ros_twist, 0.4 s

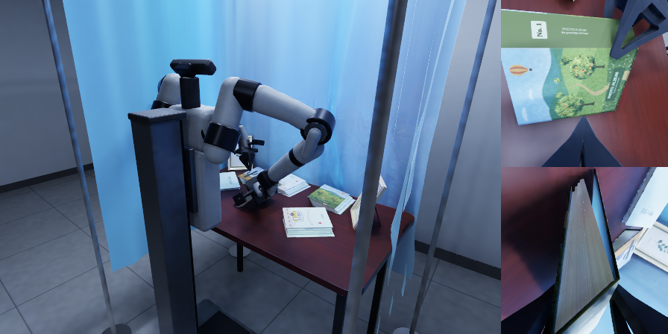R 268 -32 82, 49 62 -60, 4 68 73, 37. L 350 64 150, -34 -55 -76, -94 18 29, 0. Camera -636 -760 626, 72 60 -34, 64 -77 0

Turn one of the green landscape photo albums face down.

right_twist: {linear: {x: 0.001, y: -0.018, z: -0.066}, angular: {x: -0.10, y: -0.01, z: 0.00}}
right_gripper: {position: 0.080}
left_twist: {linear: {x: -0.051, y: 0.008, z: -0.120}, angular: {x: -0.07, y: -0.15, z: 0.04}}
left_gripper: {position: 0.000}
